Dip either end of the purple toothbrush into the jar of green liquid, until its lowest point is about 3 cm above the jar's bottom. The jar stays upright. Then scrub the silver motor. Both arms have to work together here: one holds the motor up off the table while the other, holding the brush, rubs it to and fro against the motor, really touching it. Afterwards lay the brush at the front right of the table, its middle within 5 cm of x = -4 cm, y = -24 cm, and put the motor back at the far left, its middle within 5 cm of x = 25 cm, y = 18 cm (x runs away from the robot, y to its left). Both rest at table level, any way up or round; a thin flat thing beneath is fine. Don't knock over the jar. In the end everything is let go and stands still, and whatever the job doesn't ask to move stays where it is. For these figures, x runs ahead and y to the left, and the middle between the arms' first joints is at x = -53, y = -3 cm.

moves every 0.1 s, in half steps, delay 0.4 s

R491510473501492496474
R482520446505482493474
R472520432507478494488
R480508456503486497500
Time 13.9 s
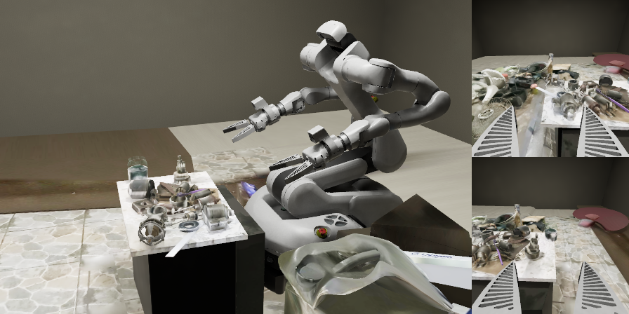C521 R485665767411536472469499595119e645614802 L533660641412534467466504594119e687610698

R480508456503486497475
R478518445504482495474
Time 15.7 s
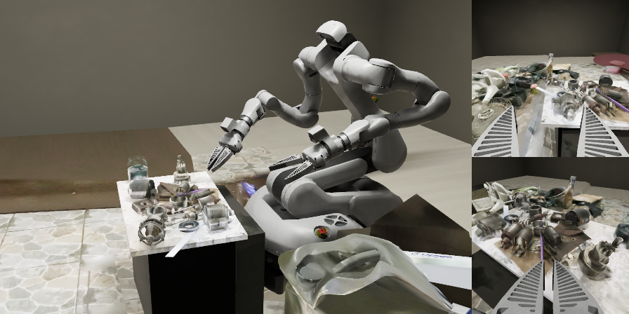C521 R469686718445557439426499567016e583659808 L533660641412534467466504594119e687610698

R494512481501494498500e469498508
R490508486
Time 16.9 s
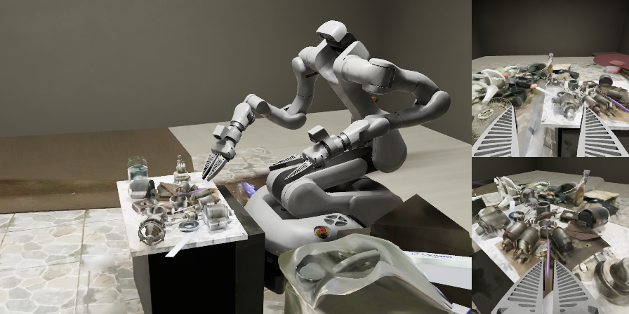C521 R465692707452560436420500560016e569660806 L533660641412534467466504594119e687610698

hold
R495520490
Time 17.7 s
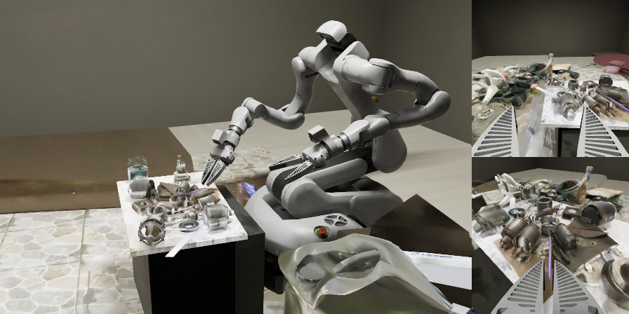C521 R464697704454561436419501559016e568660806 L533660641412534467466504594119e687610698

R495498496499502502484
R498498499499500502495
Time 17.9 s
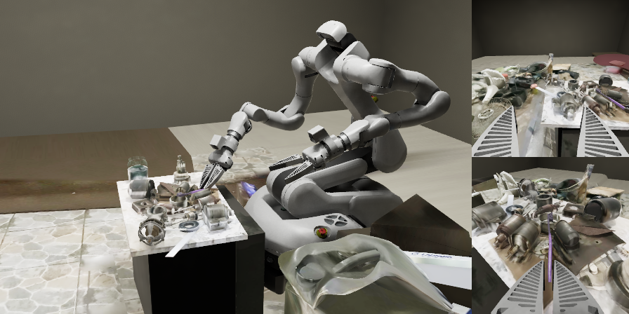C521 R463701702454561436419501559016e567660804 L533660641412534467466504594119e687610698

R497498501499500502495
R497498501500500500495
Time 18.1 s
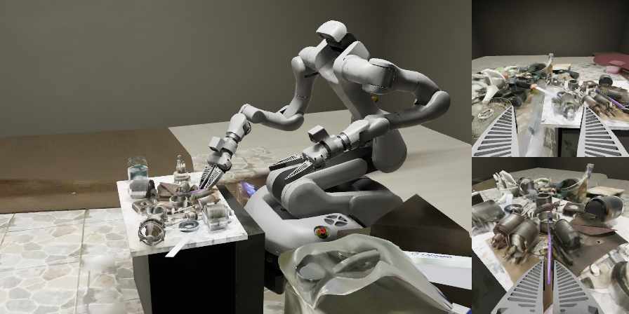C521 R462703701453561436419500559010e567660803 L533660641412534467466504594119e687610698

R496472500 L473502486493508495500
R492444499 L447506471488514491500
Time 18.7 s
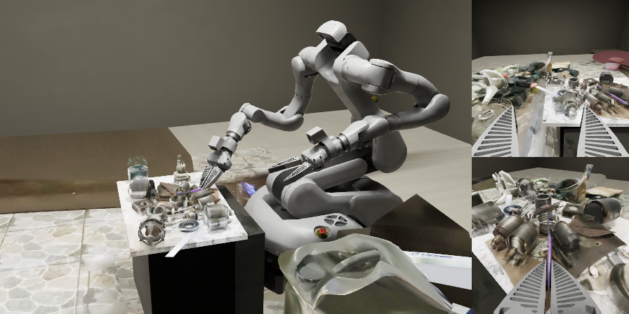C521 R461700701453561436420500559005e566660803 L531662639412536469469507595119e685615695

R481460504513488511495 L448496478489514496500
R480462503520482514495 L440504471488516493500
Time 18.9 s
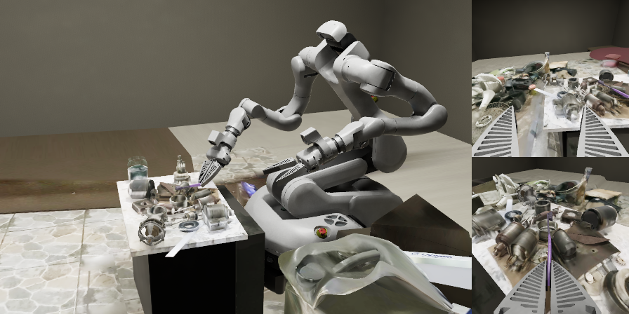C521 R460695701453561436419499559005e563660802 L526661637412537471473511596119e682623689

R476464506517486513495e424470527 L453500478489512494500
R469460509518486513495e418462529 L451496477489512494500e452522418
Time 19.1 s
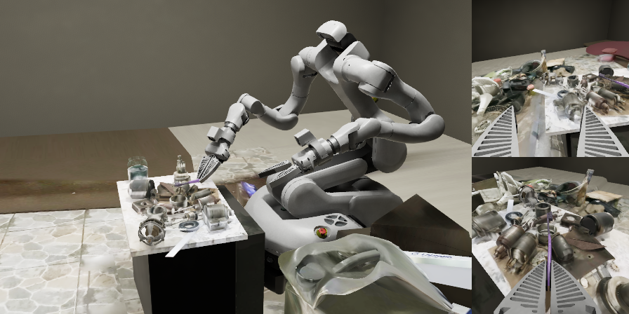C521 R459691701453562437418495557005e559659802 L521662634412539474478516596119e678629682

R470458512523482517495 L440504471486516491500
R470462510516488515495 L454500476489512494500
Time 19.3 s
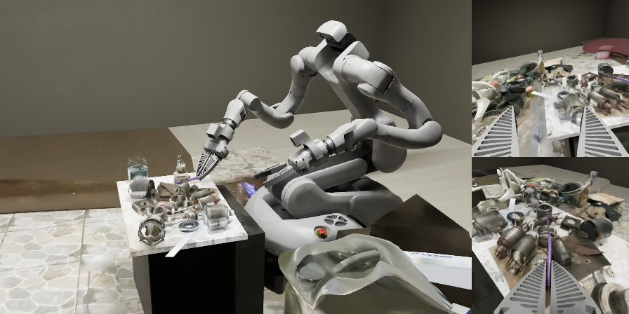C521 R458688701454563438415490553005e553658804 L517663632411540477483520597119e673634676

R470462512518486515495 L450496479489512494500
R472462511524480516495 L440504477486516491500
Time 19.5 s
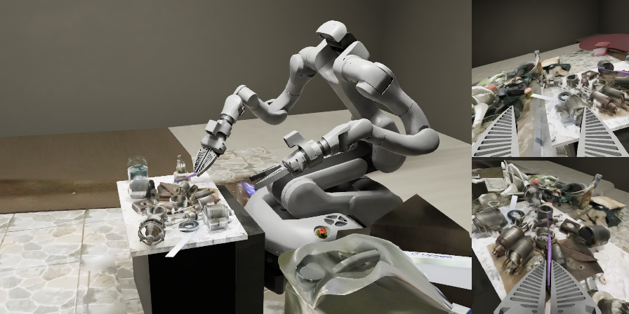C521 R456685702454565439413484547005e545655806 L512663630411541479488523596119e668638667

R465460512516488515495 L451500482489512494500
R459456517518488515495 L453498484488512493495
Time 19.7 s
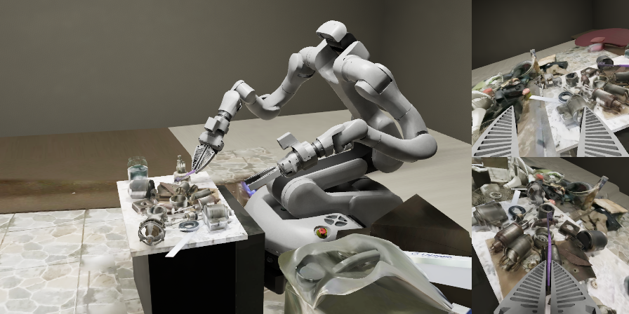C521 R454681702454567442412476541005e538650809 L507663627412543481493528596119e663639659

R468462518524482516495e428420526 L441506486486518491495
R446444524528480523495 L439502481483520489500
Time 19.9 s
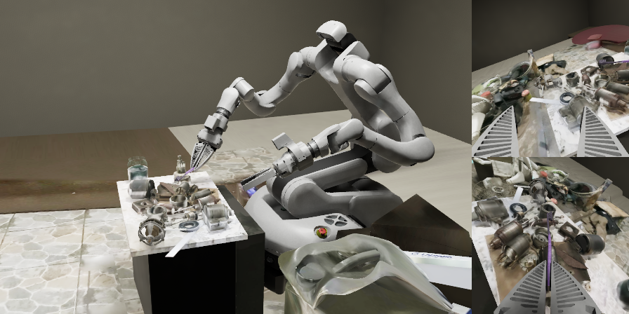C521 R453679702456569443410470533005e532646811 L502664625412545484498531595119e658640652

R441436525527480525495 L442496482483518489500
R441434525525478524495 L446496486481518488500
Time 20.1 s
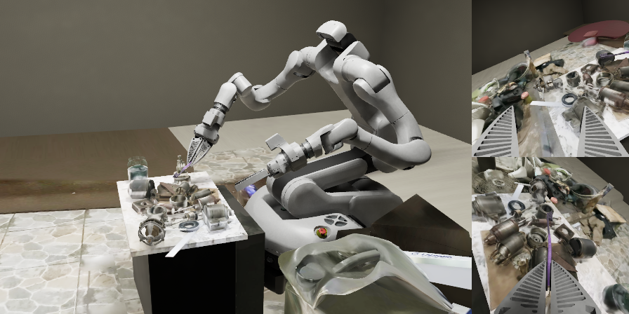C521 R451676703455571445411464527005e525641813 L497664623413546486503535594118e653639645

R441436525525478524495 L448496485480520490500
R443438527525478524495 L448496485480520490500
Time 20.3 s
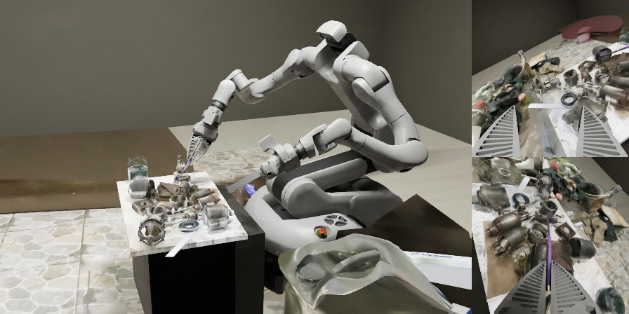C521 R449675705456574449411458516005e519633815 L492666622414549489511538592114e647637638

R445440526526478523495 L447496488483518489500
R446442524526478523495 L445492488482518491500
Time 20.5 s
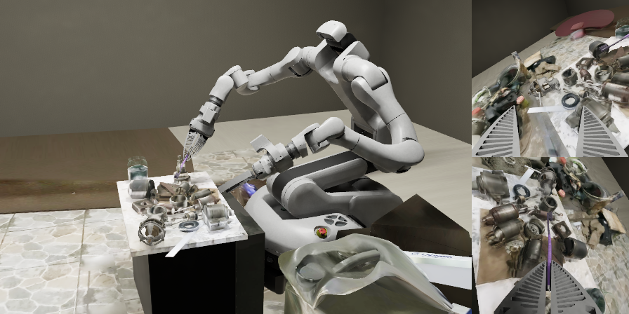C521 R445671707455576453413451505005e513624817 L486666622415552492518543589114e641634631

R448442525524478522495 L443488487480518490500
R450446526524478520495 L443490487480518490500
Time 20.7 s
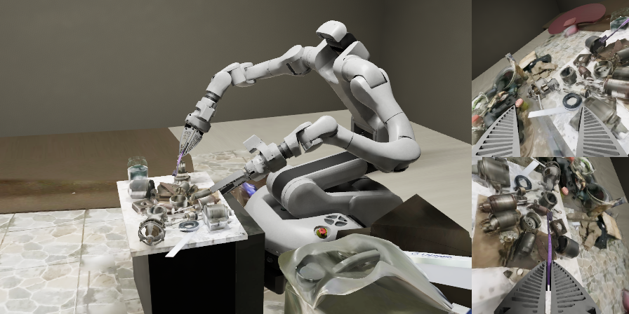C521 R441667710453577456417445493005e509616819 L481667621417555495526547584114e635629625

R451454526526478521495 L442482484481518493500
R454456525526476521495 L442482484481518493500
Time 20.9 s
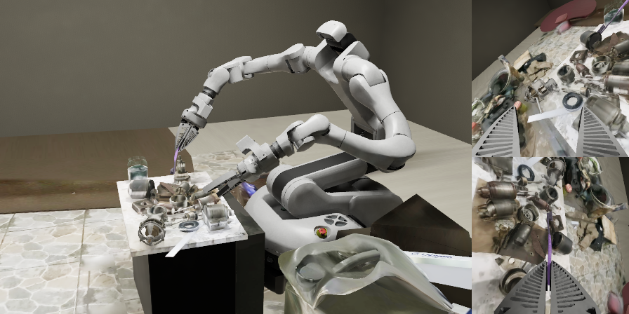C521 R437664713451577460422441481005e507610821 L476668621419559498534550580114e628625620

R455460528526476521495 L442482484482518491500
R454464530527478519495 L440482484482518491500
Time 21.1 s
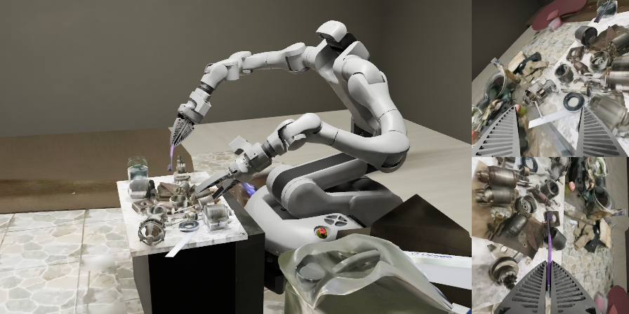C521 R432659716449577463428438469005e506605822 L471669621422562499542553574114e622620616

R457470529527478519495 L441482482483518494500
R457472529527478519495 L447486486483518494500
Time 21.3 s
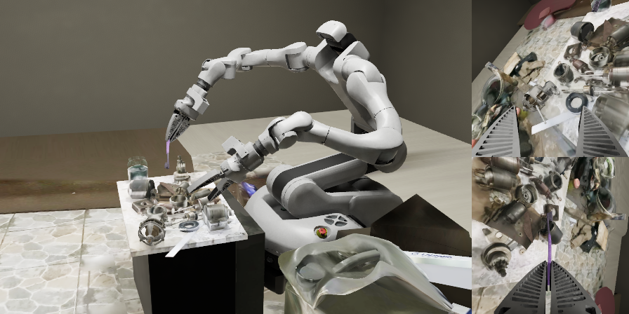C521 R428656719446577466436436458005e505601823 L466670621424565501549555568114e615616613

R458476531527478519495 L453490489483518494500
R456478530527478519495 L459494491484518492500
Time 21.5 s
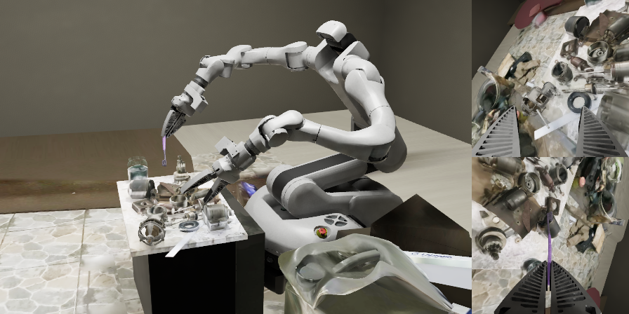C521 R423653722443576469444437446005e505598824 L462671621428569502556556561114e608613612

R456480532530476518495e503476510 L465498491484520492500
R456482532530476518495e503476510 L467498492484520492500
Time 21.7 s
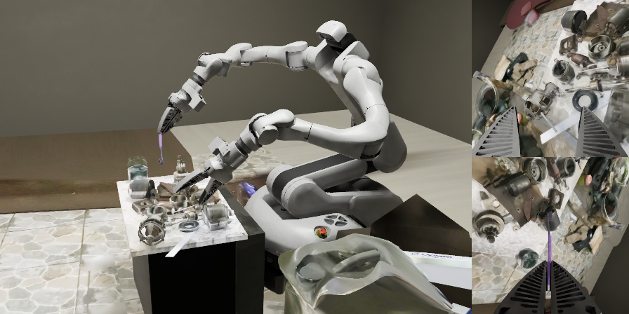C521 R419650724440575472453439436005e505596824 L457671619430572503562558553114e601610611

R452470531526478521495 L469502492485518490500
R454478532527478519495 L469504492485518490500
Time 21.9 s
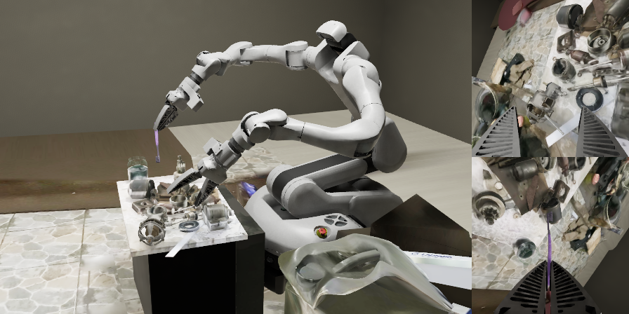C521 R415648727437573474462442427005e505595825 L453672618433574503567559546114e596608611

R456484532527478519495 L469504492485520490500
R461484530526480516495 L471504493486518491500
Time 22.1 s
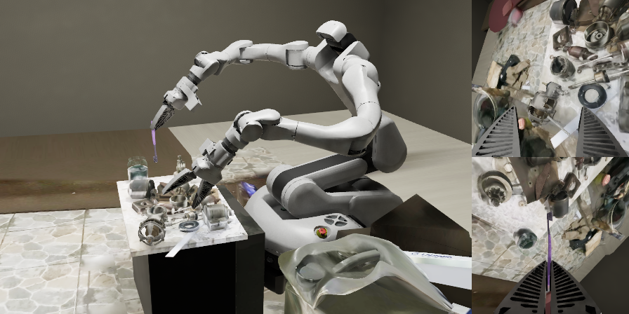C521 R411648731435573477472449419005e506593826 L450673618436577503572558538114e591607611

R469488525523482513495 L474502495488516493500
R473490520517486511495 L480502497489512494500
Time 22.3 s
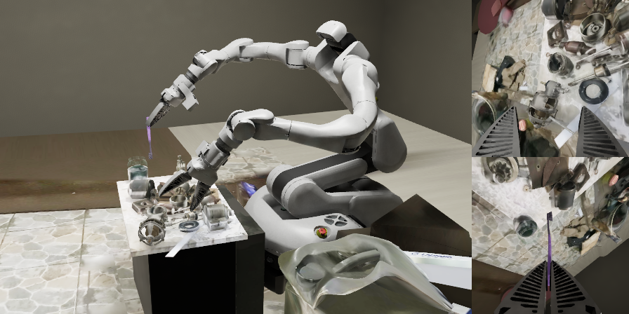C521 R406645734432570478482455412005e506591827 L448675617440580502577557530114e586605612

R484496513509492505495 L487500499494506498500
R488498510507494505495 L489500500496506499500e484478503
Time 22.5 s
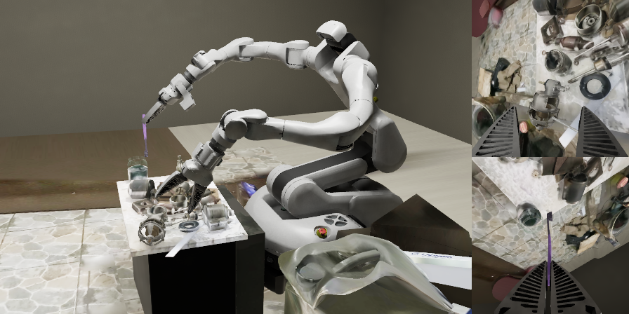C521 R402643737429567480492463408005e506591828 L445676616443582502581555521114e581603613

R488496510511492506495 L491504496495506496500e482476502
R488496510511492506495 L487492489494506498500
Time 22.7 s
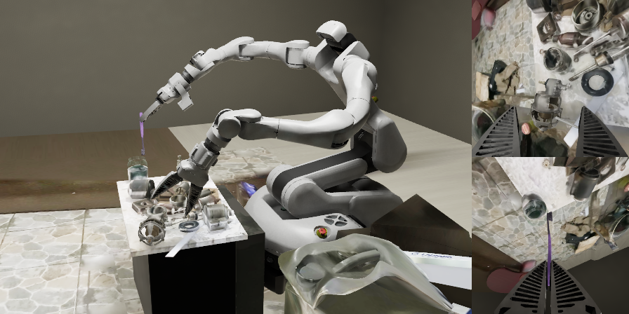C521 R399642739427565480499470405005e507590828 L443677615445584501583554515114e577602614

R490496509507494505495 L489494496496506499500
R492498510506496502495 L494502500496504499500
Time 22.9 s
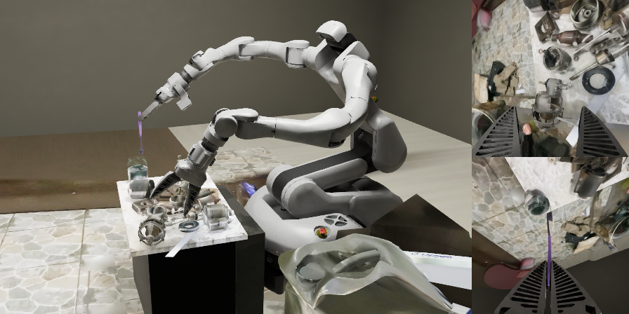C521 R397642740426564480502472404005e507590828 L442678616447584501584553512114e575601614

R490498509507496503495 L496502500494504498500
R491498507507494505495 L496504500495504496500
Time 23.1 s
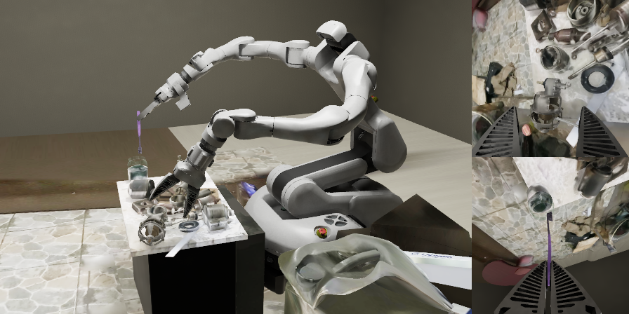C521 R396641741425563480505476403005e507590829 L442678615447585501585552510114e573599615

R492498505505494504495 L494504498497504497500e485480505
R495500507 L496502500e491482501
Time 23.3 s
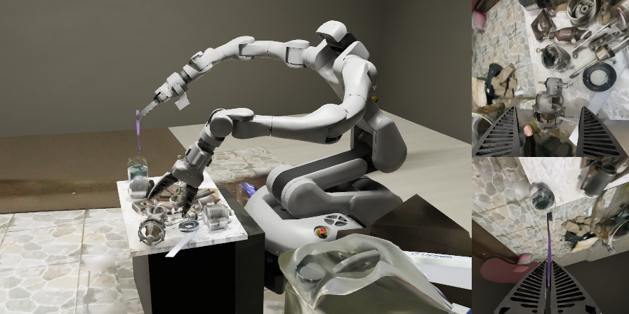C521 R395641742425563480507478403005e507590829 L441678614448585501585552508114e572598615

R499500504 L493490495
L497494497
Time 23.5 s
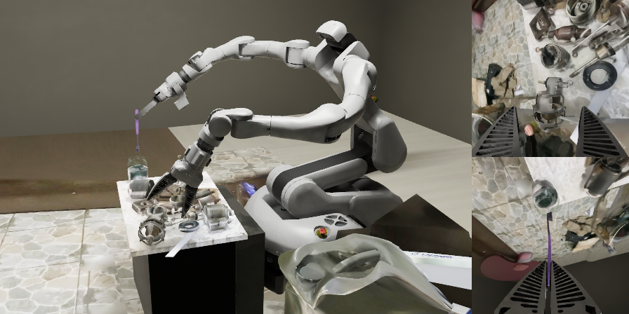C521 R394641743424562481509480402005e507589829 L440678614449586500586551506114e571597616

hold
hold
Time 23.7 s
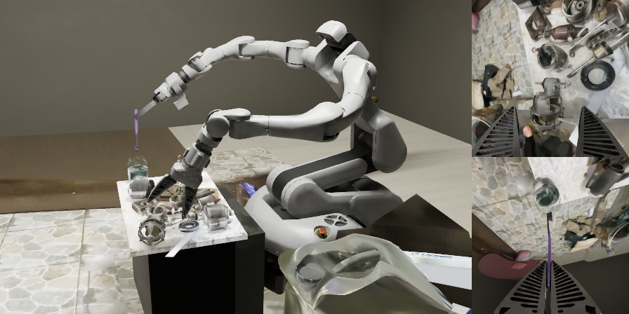C521 R393640743423561480510481402005e508589829 L440680615450587500587550504114e569596616

R501528498 L484526496502502501500
R500554494501500503495 L470550495504504501500
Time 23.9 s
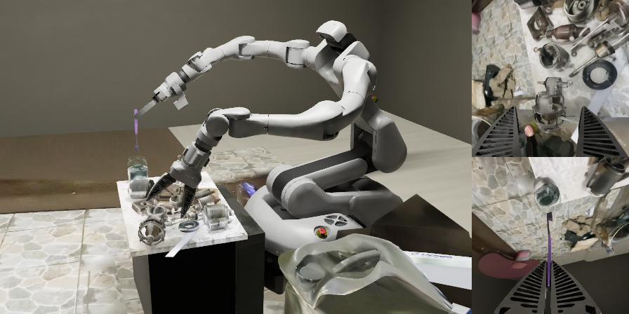C521 R393640744423561480510481402005e508589829 L440679614450586500586550504114e569595616

R503552493 L476544502
R506558489 L474540505
R503566486499500502495 L467548502503502499500
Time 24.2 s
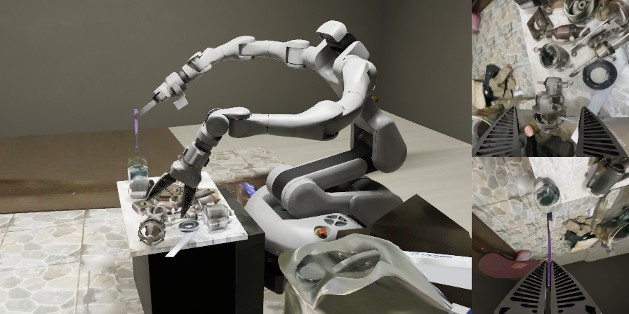C521 R393641744423561480511482402005e508590829 L439679614449586500586551504114e568595617

R503552493 L476532506
R504550491 L479520509
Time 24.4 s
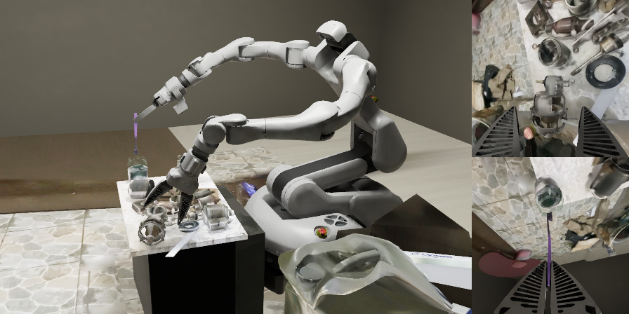C521 R392646744423560481511482402005e508591829 L437685613449586502586551504114e565596619

R499558491499500502495 L478526507
R504560491 L481530506
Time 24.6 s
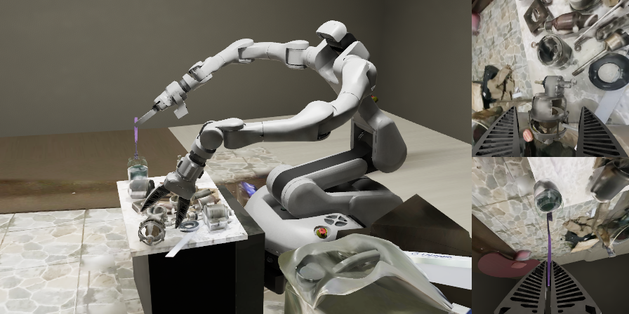C521 R392651742422560481511482402005e508593829 L434689612449586502586551504114e561596621

R505544493e501528492 L484520509
R501520496e501520496 L489508507
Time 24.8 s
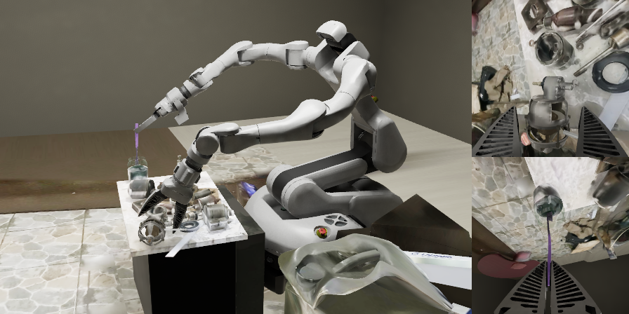C521 R393656742422560481511483402005e508595828 L432692613450586503586550504114e557596625

R504516500 L496500505
R502506501 L497498503499502502460
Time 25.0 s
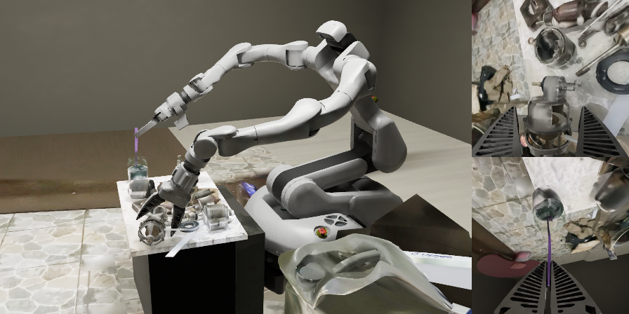C521 R392661741422559481511483402005e508598827 L431695613450586503586550504114e554596628

L500500500500500500460
L503504499500500500460
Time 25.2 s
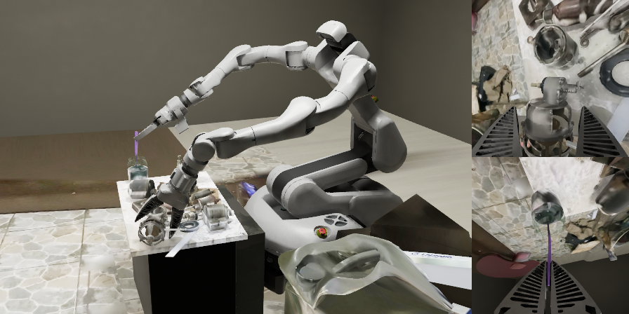C521 R392664740421559480511482402005e508599827 L429697613450586503586550504114e551596631

L502502501500500500460
L502502501500500500460
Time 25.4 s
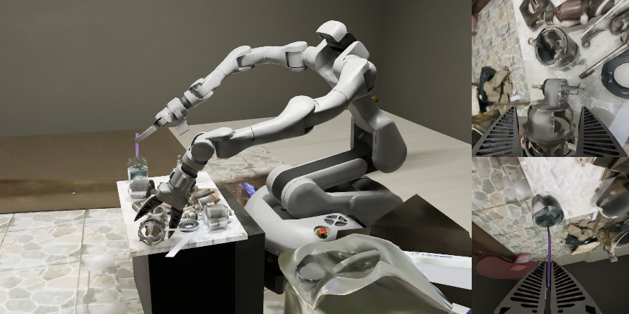C521 R393665740422559480511482402005e508600827 L429697614449586504586551504105e550595632

L502502501500500500460
R500462506 L502480501
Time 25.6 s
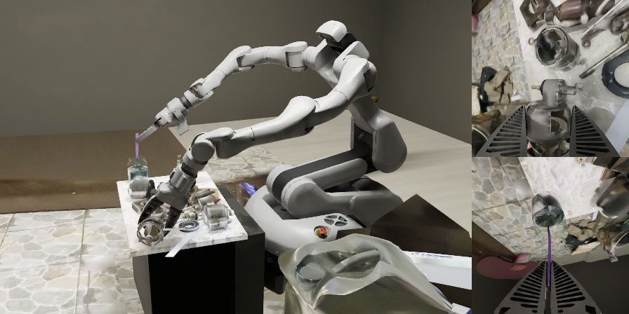C521 R393665740422559480511482402005e508600827 L429697614449586504586551504083e550596631

R500424511 L500458500
R497398514 L494440498
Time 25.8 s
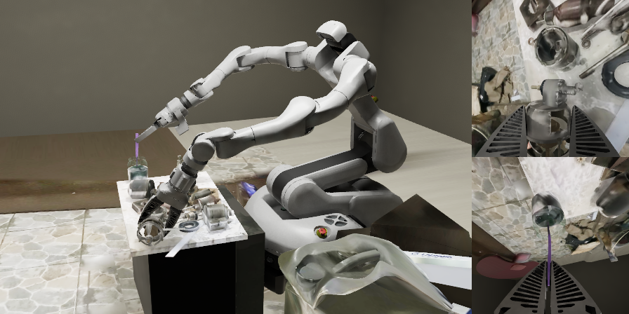C521 R393665740422559480511482402005e508600827 L429697614449586504586551504083e551596631

R499398515 L493432497
R504410501497498501495 L493434502
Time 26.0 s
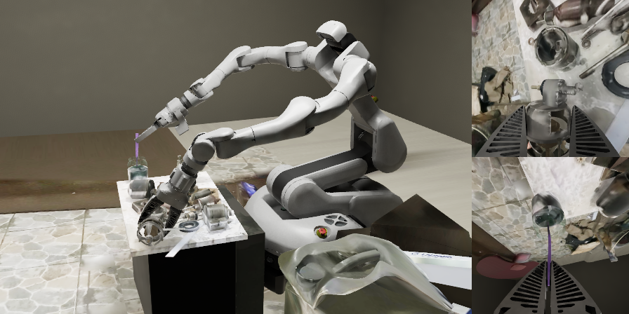C521 R393664741422559481511483402005e508600827 L429696614449586504586550503083e551596631

R511422489497496501495 L492438503
R522460464496490500495 L494448517503496503490
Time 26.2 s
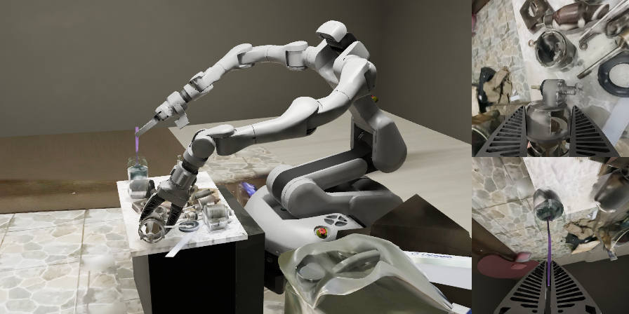C521 R393657742422560481511483402005e508597828 L430693614450587503587549503083e553595629

R531490441492486499495 L495454524505492504490
R537508431491484496495 L499464530505492504490
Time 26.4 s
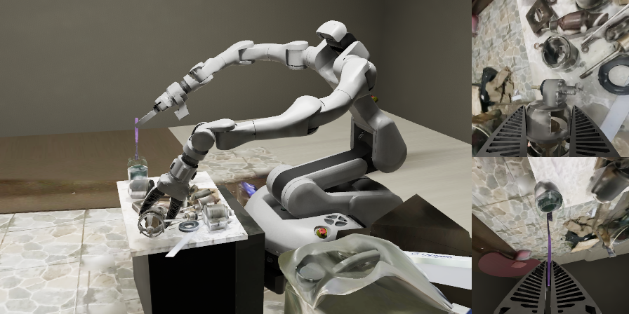C521 R393647743422559480511482402005e508594829 L430688614450587503587550503083e555594626

R523508457495490496495e498516495 L500480517504494501490
R523508457494490498495e497518492 L500484528506492502490
